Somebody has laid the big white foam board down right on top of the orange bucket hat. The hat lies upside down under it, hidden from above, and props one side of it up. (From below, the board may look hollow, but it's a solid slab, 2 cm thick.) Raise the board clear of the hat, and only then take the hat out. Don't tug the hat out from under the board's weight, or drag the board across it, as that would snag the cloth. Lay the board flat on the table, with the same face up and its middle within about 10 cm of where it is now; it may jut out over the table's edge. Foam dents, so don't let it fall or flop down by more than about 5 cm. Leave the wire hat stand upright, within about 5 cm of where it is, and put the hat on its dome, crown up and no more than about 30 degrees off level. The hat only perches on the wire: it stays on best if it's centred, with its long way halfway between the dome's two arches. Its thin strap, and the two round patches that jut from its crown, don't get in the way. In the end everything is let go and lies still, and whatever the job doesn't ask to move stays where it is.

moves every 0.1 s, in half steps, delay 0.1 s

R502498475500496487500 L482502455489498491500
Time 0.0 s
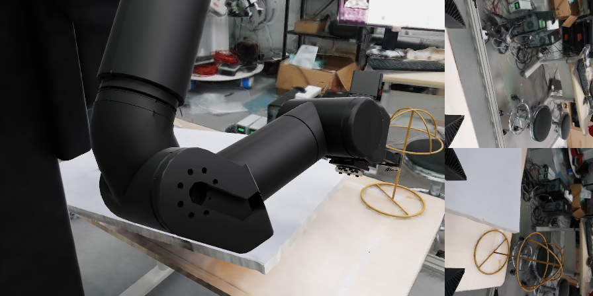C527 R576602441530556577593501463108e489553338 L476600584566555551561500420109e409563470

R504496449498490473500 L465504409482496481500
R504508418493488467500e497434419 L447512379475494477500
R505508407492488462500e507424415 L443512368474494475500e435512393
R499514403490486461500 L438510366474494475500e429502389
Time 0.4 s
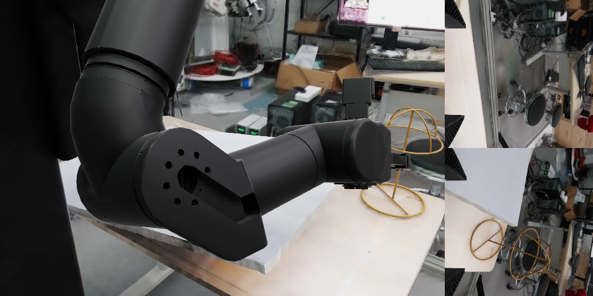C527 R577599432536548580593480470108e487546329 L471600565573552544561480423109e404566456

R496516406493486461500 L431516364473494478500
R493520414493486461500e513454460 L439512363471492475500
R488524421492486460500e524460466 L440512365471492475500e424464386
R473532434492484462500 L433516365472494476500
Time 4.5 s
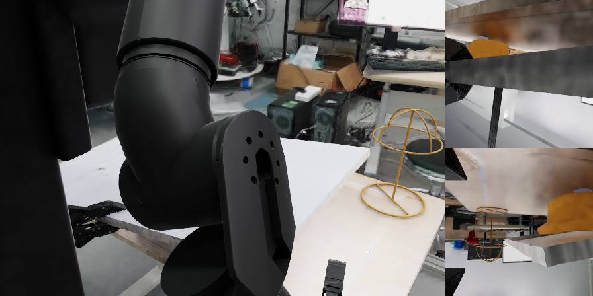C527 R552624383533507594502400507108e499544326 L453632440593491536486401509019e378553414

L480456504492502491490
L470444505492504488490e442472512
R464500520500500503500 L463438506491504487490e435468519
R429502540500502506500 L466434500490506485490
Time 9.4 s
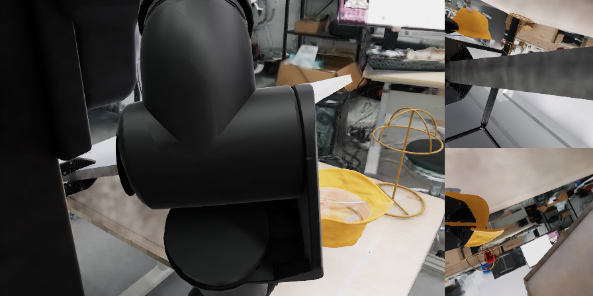C527 R542611414547511588543411488006e504532316 L440607444591478535469408525019e357540418

R597442438520514536495
R598442440521514537495
R584452447517512533495
R569460454515510527495
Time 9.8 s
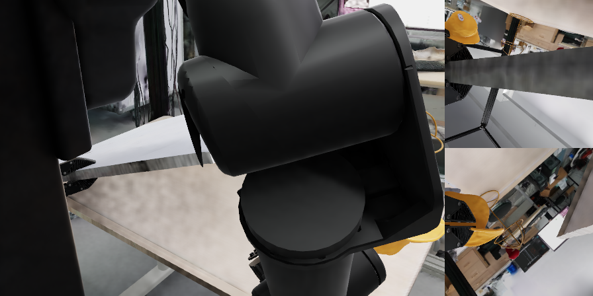C527 R562599402554511584563429469006e515522312 L440607444591478535469408525019e357540418

R535478476507506515495
R509494492
hold
hold
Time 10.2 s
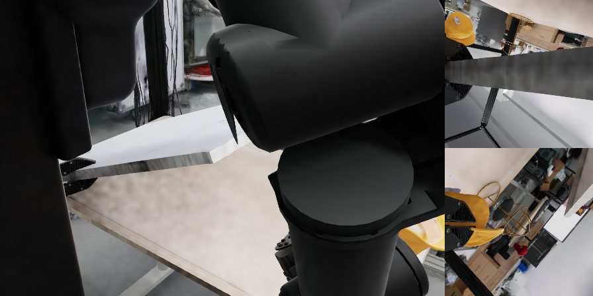C527 R568596397556513582568437464006e519517311 L440607444591478535469408525019e357540419

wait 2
R506486508514504514495 L505512496501502502490
R511472517530508529495 L508522494501502504490
R512464524541510542495 L513538491505500509490
R512460527546512548495 L517550486508500512490
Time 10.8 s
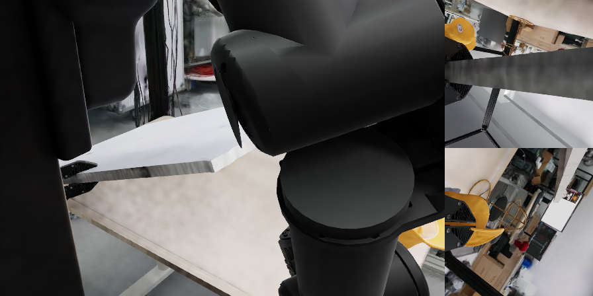C527 R571592399558509581574454452006e520518312 L441610444592479534471407523019e358541419

R511458528549512548495 L520560483507500515490
R509456532549510548495 L521566485510500518490
R509456532549510548495 L518570484510500518490
R509456532550510549495e518504509 L515570487510500518490
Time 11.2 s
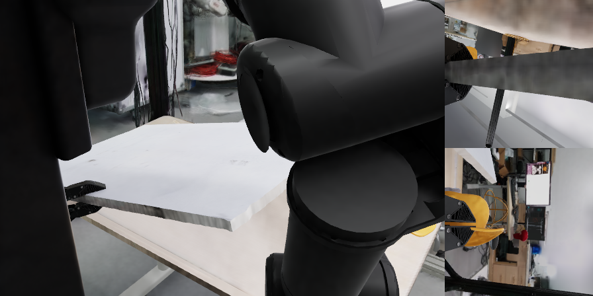C527 R574583404564503577577502436006e524521315 L444622441594487533481403516019e365547418

R509458535548510551495e518504509 L515566490510500515490
R510456536550512549495 L513564491510500515490
R511458543551512548495 L512558492509500513490e537530519
R513460546551510548495 L508554494506500513490e534528521
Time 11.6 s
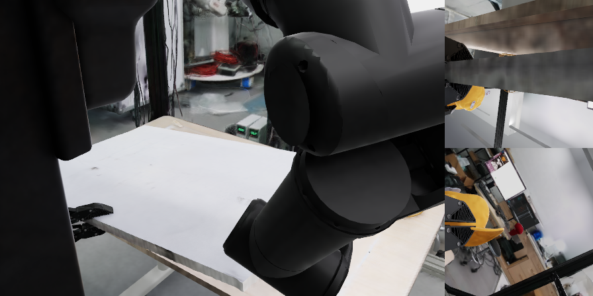C527 R578574410571501570560551439006e528521317 L447636439595495532492401508020e374553419

R518460558553508547495 L509544492506504510490
R520464564553510547495e485522505 L508536494505502509490
R529468578556510544495e460546505 L506526495502500506490
R543468581559512542495 L502520496501500504490
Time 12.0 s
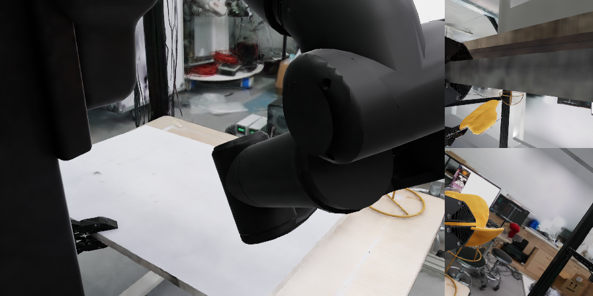C527 R582570422576502565530587462006e530526321 L448644438595501531499400504020e380557422

R551472601561512538495 L502514496
R556478612560512536495 L502510496500500503490
R565490610552510530495 L502506496
R573500601542510522495e472592597 L500504494
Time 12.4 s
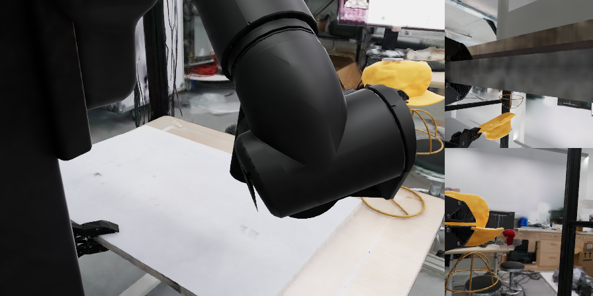C527 R591569442580501559499600499005e523542330 L448646439595502532501400503020e382559423

R577518579525506510495e489568588 L499504496e496502511
R580532560511504504495 L499502496e495502512
R569532541 L502502490
R553522534 L500502497
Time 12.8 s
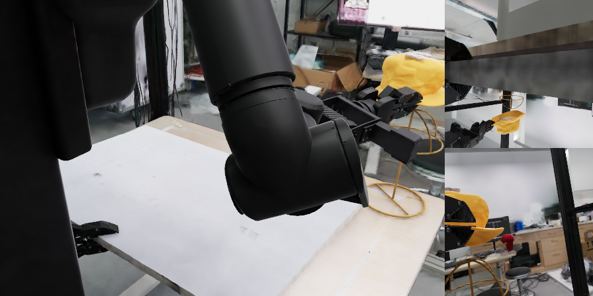C527 R604574456582500557491599514005e522554345 L448646438595502531501400503020e382559424

R527512519
R509502508
hold
hold
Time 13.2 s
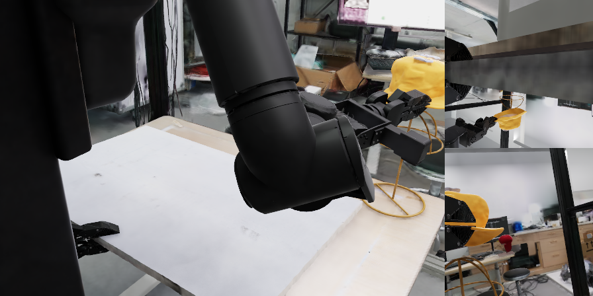C527 R611577460583499556492599514005e524556351 L448646438595502531501400503020e382559424

hold
hold
R500532503500498500495 L500500500500500500540
R501564504498496501495 L500500500500500500540
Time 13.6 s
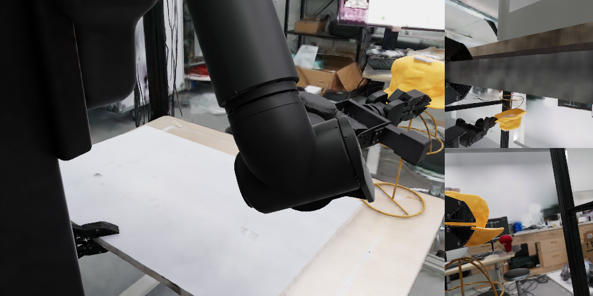C527 R611577460582498557492599515005e524556351 L448646438595502531501400503021e382559424

R503578500 L500500500500500500540
R503568500497498500495 L500500500500500500540
R501554502 L500500500500500500540
R503544500498498501495 L500500500500500500540
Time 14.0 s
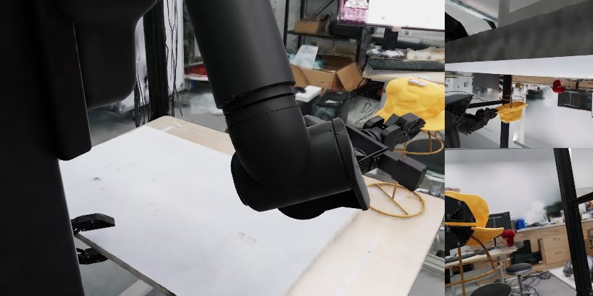C527 R611591461581499558492599513005e523558354 L448646438595502531501400503071e382559425

R501528502 L492498475500514500530
R502520499e489508509 L483496452500528500517
R500510500e488506508 L475494440500536500507
R503506497 L475492434500538500500
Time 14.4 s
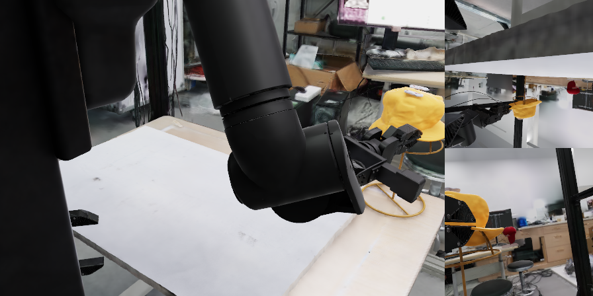C527 R611596461580499559491599513005e522559356 L446646432598503519502400503108e379559426

R502504499 L475492434500536500500
L477492436500536500500
L483494446500530500500
L485496458500524500500
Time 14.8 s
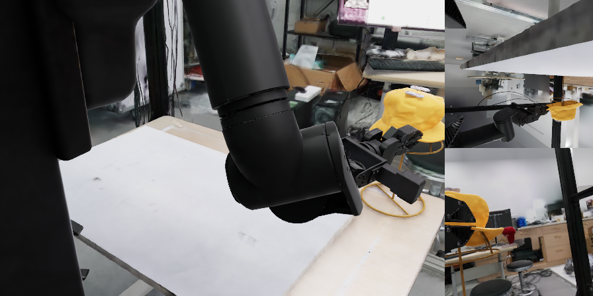C527 R611597461581499559491599513006e522559356 L441644418600503493503400502109e374557430

L493496477500512500500
L499498496
Le499502508
hold
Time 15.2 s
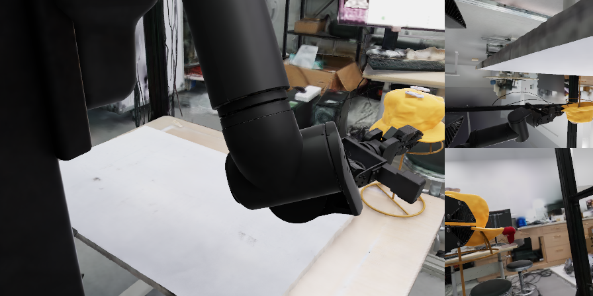C527 R611597461581499559491599513006e522559356 L440644415599502485503400502109e372557432

hold
hold
hold
hold
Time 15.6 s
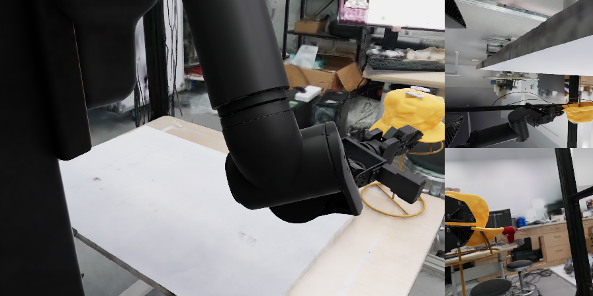C527 R611597461581500559491599513006e522559356 L440644415599502485503400502109e372557433

hold
hold
hold
hold
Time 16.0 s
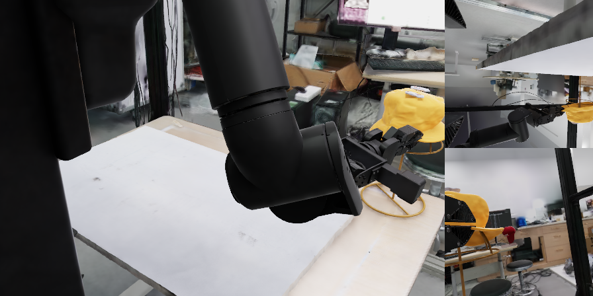C527 R611597461581500559491599513006e522559356 L440644414599502485503400502109e372557433

R500500500500500500531
R500500500500500500531
R500498500500500500525
R500498500500500500509
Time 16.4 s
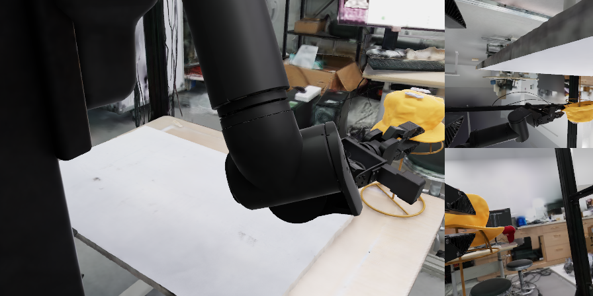C527 R611597461581500559491599513030e522559356 L440644414599502485503400502109e372557433

hold
hold
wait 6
R481500484
R463500471
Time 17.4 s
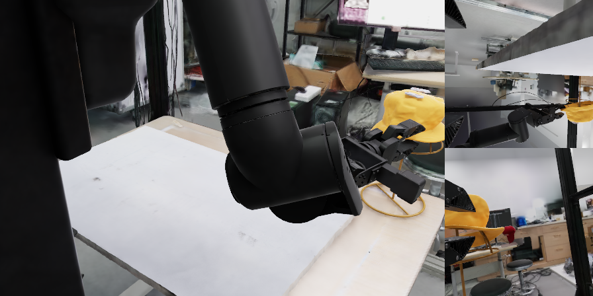C527 R611597461581500559491599513035e521559355 L440644414599503485503400502109e372557433

R445502457
R439498450
R435496439
R434492435
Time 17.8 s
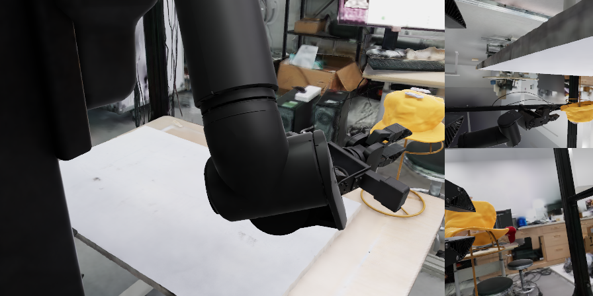C527 R601596454581500559491599513035e516557348 L440644414599503485503400502109e372557433

R445494442e449480449
R454496452e452482459
R478500471
R494500490
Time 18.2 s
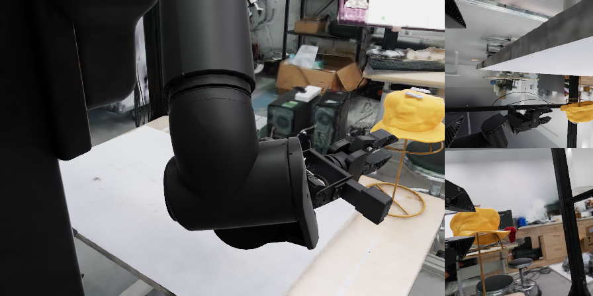C527 R589595442581500559490599513035e507553337 L440644414599503485503400502109e372557433

R502496499
hold
hold
hold
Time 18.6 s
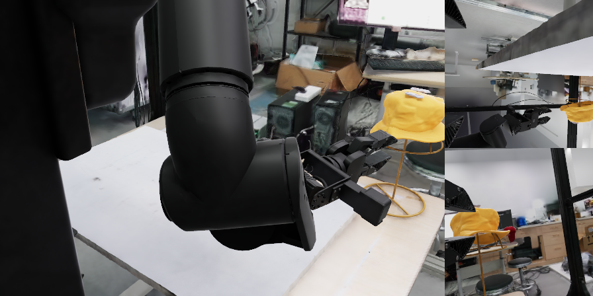C527 R589594442581500559490599513035e506552336 L440644414599503485503400502109e372557433

hold
hold
hold
hold
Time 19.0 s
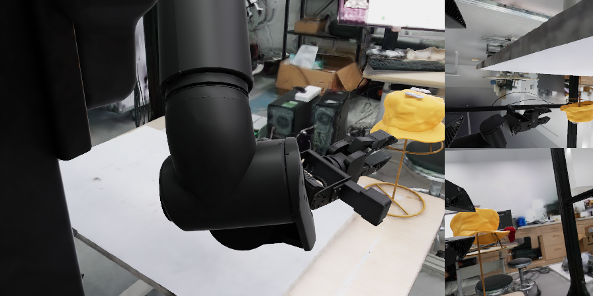C527 R589594441581500559491599513035e506553336 L440644414599503485503400502109e372557433

hold
hold
hold
hold
